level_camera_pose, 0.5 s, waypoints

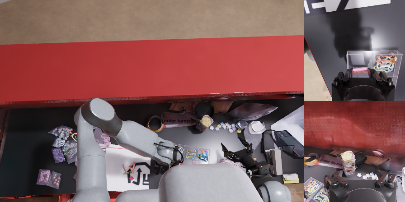R 373 1065 240, -24 59 77, 95 0 30, 89. L 152 1252 161, 29 96 -5, 16 0 99, 42. Camera 1271, 0 92 38, 100 0 0
R593766310476559577595500530089 L538813290529596495516500599042

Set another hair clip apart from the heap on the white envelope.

L538814290529596495517500599057
